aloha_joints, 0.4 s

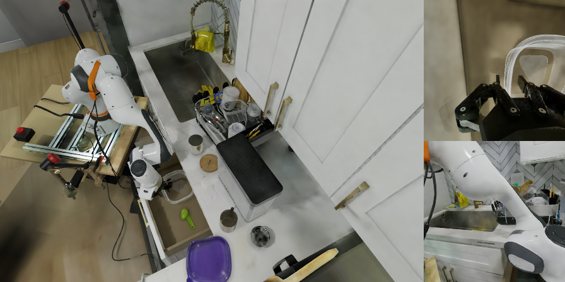R joints -28 33 -12 -118 35 148 -15, 452 -364 -161, 11 13 -99, 79 59 17, 41. Camera 796 -838 1092, -10 55 -83, 98 18 -1
[-0.486, 0.573, -0.214, -2.060, 0.603, 2.583, -0.263, 0.48]

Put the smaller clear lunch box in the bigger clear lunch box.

[-0.470, 0.521, -0.238, -2.076, 0.568, 2.547, -0.233, 0.48]
